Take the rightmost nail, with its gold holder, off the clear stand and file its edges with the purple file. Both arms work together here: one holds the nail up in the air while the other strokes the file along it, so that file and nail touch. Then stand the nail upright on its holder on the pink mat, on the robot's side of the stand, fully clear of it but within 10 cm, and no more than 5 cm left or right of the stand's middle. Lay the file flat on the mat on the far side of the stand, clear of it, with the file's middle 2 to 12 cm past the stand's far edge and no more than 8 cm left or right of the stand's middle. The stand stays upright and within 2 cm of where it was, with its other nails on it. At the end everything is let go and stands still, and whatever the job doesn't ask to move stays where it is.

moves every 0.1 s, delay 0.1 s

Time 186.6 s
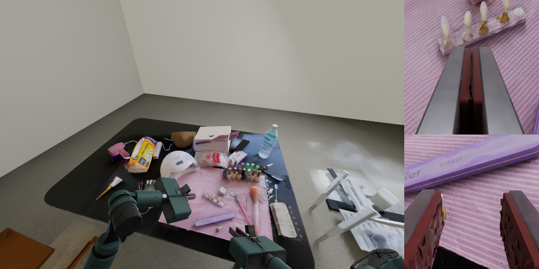C538 R531649294460563566589544511022e628625263 L493637319562568539551502414004e427638242 E500538

R512490505482511507505 L518506484494501509500
R512490505481512507505 L522508482493501511500
R512490505482513507500 L523507481494501511506
R511491505482513506500 L523507480493501510506e532486498
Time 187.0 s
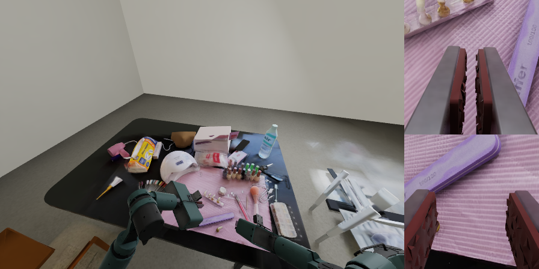C538 R537646297464575555584552485027e629623265 L500641313554578532551501414004e434635244 E500538

R510492506482514505500 L524508480493501511505e535484495
R510492507483515504500 L525508478493501511500
R510492506483515503500 L523509480493501510500
R509493505483515502500 L521509482494501510500
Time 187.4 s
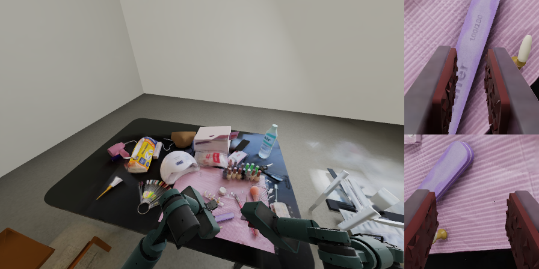C538 R542642299469587538571548449027e624623270 L512645303538590522549500413011e449628244 E500538

R508493507484516502500 L516512486495500508505
R506494507484516501500 L513512490496500505505e515491492
R505497507484516500500 L508511494498501503500e510495490
R504498507484517499500 L503510497
